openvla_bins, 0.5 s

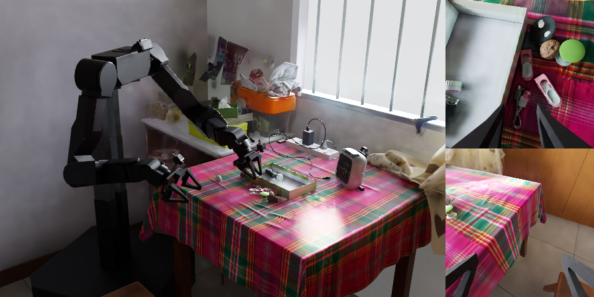R -103 151 1606, 86 48 -18, -37 34 -86, 99. L 132 101 1851, 50 87 1, -60 35 -72, 37. Camera 792, 0 -94 -34

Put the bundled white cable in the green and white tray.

128 128 128 128 128 128 253 129 148 134 128 128 128 97
